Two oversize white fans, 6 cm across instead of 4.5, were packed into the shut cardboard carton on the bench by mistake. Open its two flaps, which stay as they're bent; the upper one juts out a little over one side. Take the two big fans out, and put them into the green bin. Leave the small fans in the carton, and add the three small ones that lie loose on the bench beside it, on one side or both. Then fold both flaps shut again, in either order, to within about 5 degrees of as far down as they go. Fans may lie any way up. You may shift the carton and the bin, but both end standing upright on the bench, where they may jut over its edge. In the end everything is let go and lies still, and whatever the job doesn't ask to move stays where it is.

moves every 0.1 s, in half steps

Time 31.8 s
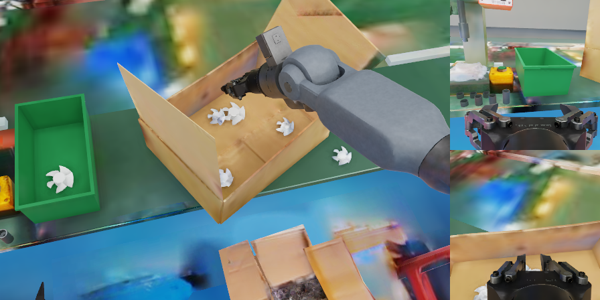C558 R513679405456573552580504560018e593598294 L419694295492533594599497510103e448665135

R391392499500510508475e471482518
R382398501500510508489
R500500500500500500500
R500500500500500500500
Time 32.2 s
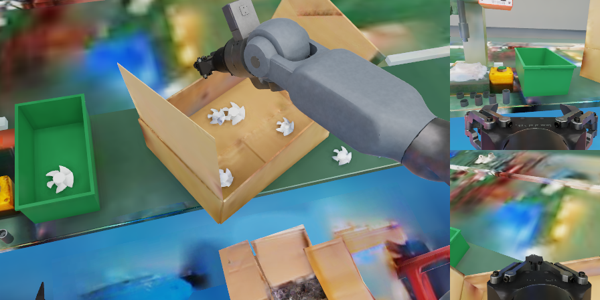C558 R497665404453571553580508559000e588596296 L419694295492533594599497510103e448665135

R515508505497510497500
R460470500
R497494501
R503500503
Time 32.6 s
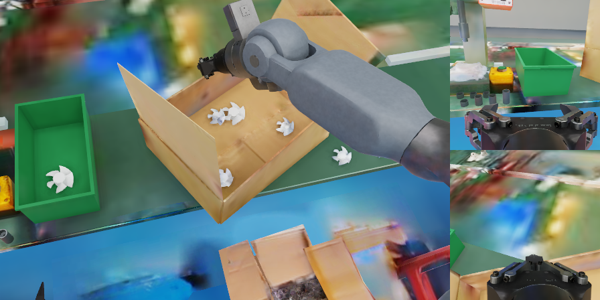C558 R499667404457572554583508556000e588596296 L419694295492533594599497510103e448665135

hold
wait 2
R522504484495498494517
R542508467493498487517
R573518441488496479540
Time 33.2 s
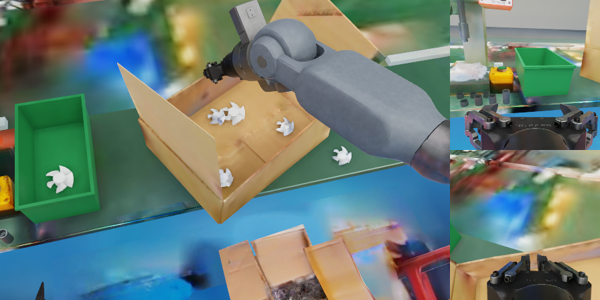C558 R505669400461577550583505556018e591593294 L419694295492533594599497510103e448665135

R589528417482492476537e530408470
R595534419482490478540
R590536428484488478532
R565534447486492485528e501442484
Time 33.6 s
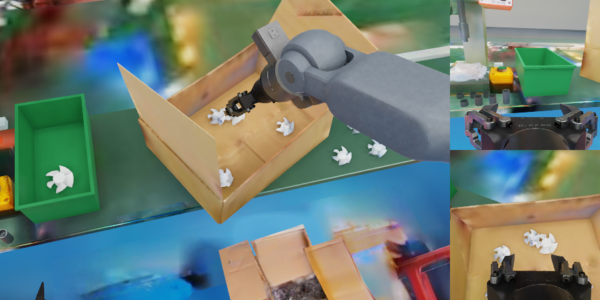C558 R521676385469587539579501561063e596579290 L419694295492533594599497510103e448665135

R542522465490494491517
R516508484497496495508
R506502495
hold
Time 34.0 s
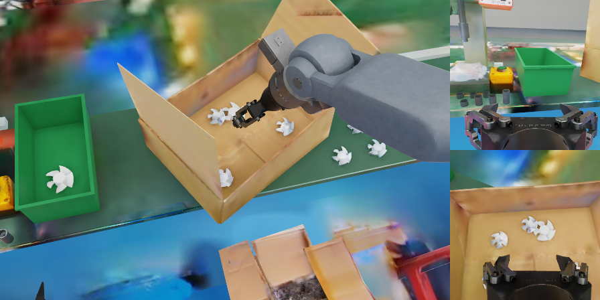C558 R527678381472590535578500563079e596575288 L419694295492533594599497510103e448665135

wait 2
R497510516501488503500
R496524532503478505500
R502550561506464508500
R499564584509450511500e426552556
